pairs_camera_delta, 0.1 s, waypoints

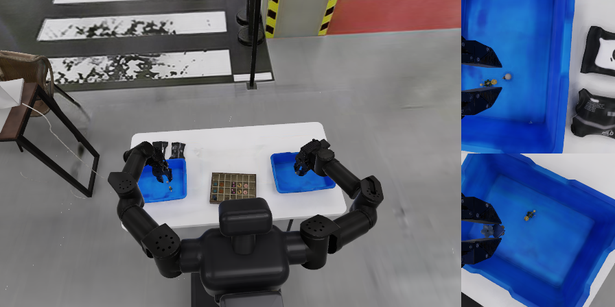R 364 97 1470, 1 49 87, 56 72 -41, 22. L -352 143 1508, 0 50 87, 98 -15 8, 31. Camera 1437, 0 -50 -87

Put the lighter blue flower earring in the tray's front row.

R: position x=-27 y=+9 z=-3 rotation rx=+0.5 ry=-0.3 rz=-0.2 grip=-10 | L: position x=-2 y=+4 z=+12 rotation rx=-0.2 ry=-0.2 rz=+0.1 grip=+1
